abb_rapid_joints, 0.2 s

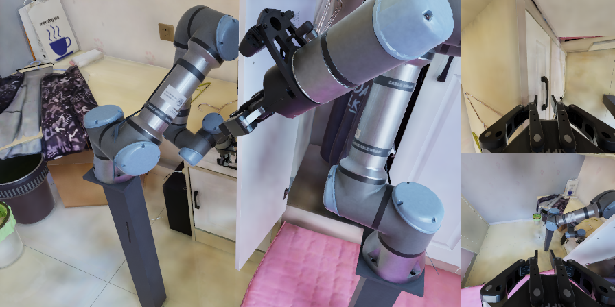R joints 83 -66 -93 -113 45 93, -242 -83 628, 12 70 -71, 99 -17 0, 30. L joints -114 -145 -142 42 101 68, 370 185 -26, 47 0 -88, -88 0 -47, 34. Camera -686 -273 974, 70 30 -65, 40 -92 0
T_ROB_R: MoveAbsJ [82.6,-65.7,-93.4,-113.1,45.2,93.0], vmax, fine, tool0;
T_ROB_R: g_MoveTo 30.4;
T_ROB_L: MoveAbsJ [-114.0,-144.6,-141.9,42.5,101.1,68.4], vmax, fine, tool0;
T_ROB_L: g_MoveTo 34.0;

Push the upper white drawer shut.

Stop;
